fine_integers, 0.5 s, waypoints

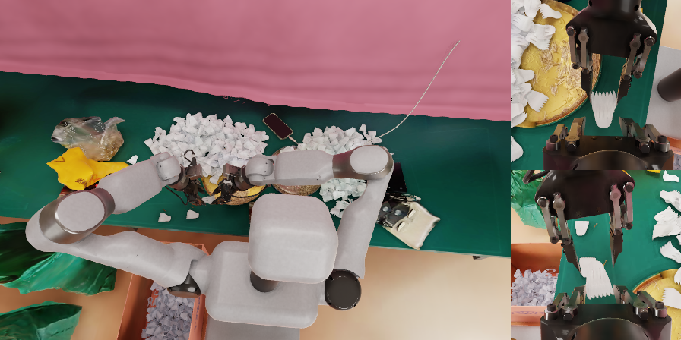R 320 211 121, -9 60 -79, 100 7 -6, 37. L 314 243 133, 7 -28 -96, -97 -24 0, 46. Camera -116 31 1236, 46 2 -89, 8 -100 2
32012,21106,12073,-17729,-18613,-5340,3706,31446,24325,13345,23114,-18152,3469,4595

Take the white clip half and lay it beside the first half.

31943,21166,12100,-17717,-18626,-5355,3026,31311,23511,12545,23169,-18155,3453,4611
